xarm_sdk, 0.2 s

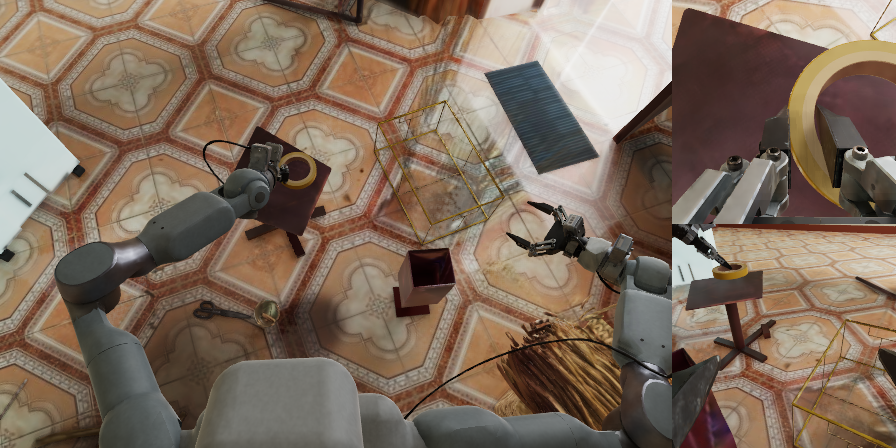R 498 -502 462, 62 74 -25, 77 -64 1, 101. L 718 73 358, 65 -18 -74, -26 -97 1, 18. Camera 40 -46 1511, 40 -2 -92, -3 -100 1
right.set_servo_cartesian([498.3, -502.4, 462.0, 177.2, -75.4, 52.7])
right.set_gripper_position(850)
left.set_servo_cartesian([718.4, 73.2, 357.7, 179.6, -42.1, -14.6])
left.set_gripper_position(148)

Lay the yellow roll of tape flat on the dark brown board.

right.set_servo_cartesian([498.1, -502.6, 461.8, 177.2, -75.4, 52.8])
left.set_servo_cartesian([729.8, 71.2, 335.2, 180.1, -42.2, -14.2])
left.set_gripper_position(0)
